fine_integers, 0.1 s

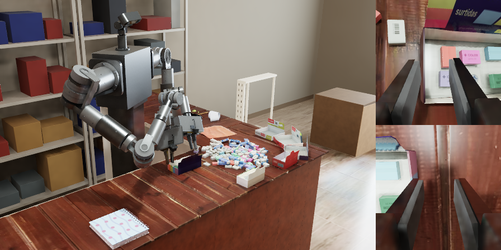R 293 -140 69, 12 -7 -99, -53 -85 0, 20. L 354 25 84, 38 -46 -80, -50 -83 24, 19. Camera 934 -1681 858, -32 88 -34, 94 34 0
29258,-13969,6934,29844,-8483,2013,2007,35384,2549,8371,25965,-6176,7094,1852

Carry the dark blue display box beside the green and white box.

30324,-11639,6943,29707,-8542,2043,1839,35379,2544,8373,25963,-6178,7094,1860
